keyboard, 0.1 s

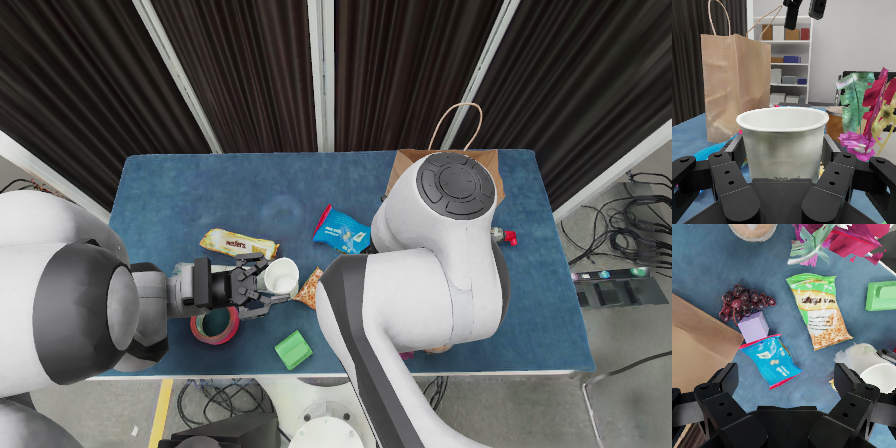R 69 593 207, -9 98 15, -84 0 -54, 85. L -122 736 201, 98 4 17, 17 -2 -99, 65. Camera 869, -1 91 41, 100 1 0

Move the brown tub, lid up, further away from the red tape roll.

R> d5 r2 s4 q2 L> a11 s4 x1
